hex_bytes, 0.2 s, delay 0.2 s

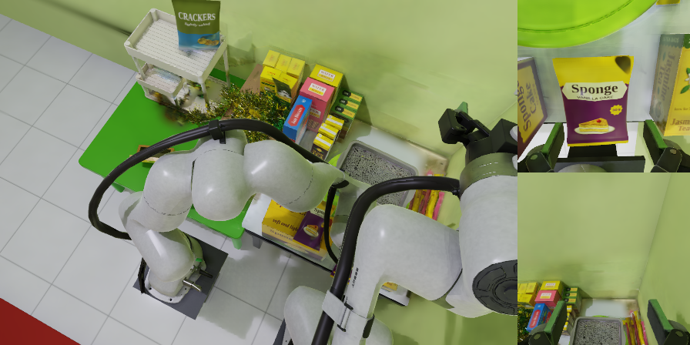R 379 498 305, 39 42 82, 90 0 -43, 91. L 326 1150 183, 3 100 0, 92 -3 -39, 91. Camera 1239, 0 92 39, 100 0 0

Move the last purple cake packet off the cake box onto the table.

80080080080080080000080A7825EE806807813005
